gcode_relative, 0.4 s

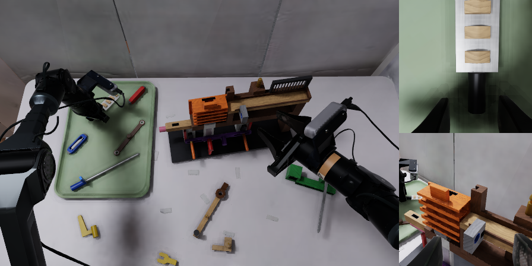R 352 -141 273, 73 64 -24, 66 -75 4, 51. L 519 320 21, 16 -10 -98, -57 -82 -1, 35. Camera 67 12 864, 41 -1 -91, -1 -100 0

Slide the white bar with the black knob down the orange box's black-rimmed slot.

T1 G91 G1 X-0.3 Y-0.1 Z0.4 A0.0 B0.0 C0.0 S51.9
T2 G91 G1 X-0.5 Y-0.7 Z-0.1 A0.0 B0.0 C0.0 S34.7
